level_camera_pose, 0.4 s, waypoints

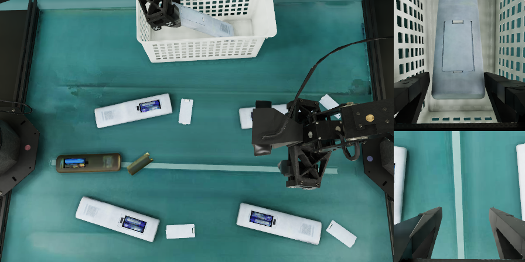R 162 670 140, -26 97 1, 7 1 100, 39. L -44 687 462, 43 90 1, 6 -1 -100, 49. Camera 809, 0 96 26, 100 0 0
R541667285474597501507501600039 L489672365543590501506499400049

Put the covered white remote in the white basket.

R541667285474597501507501600040 L488679365527596501505499400033
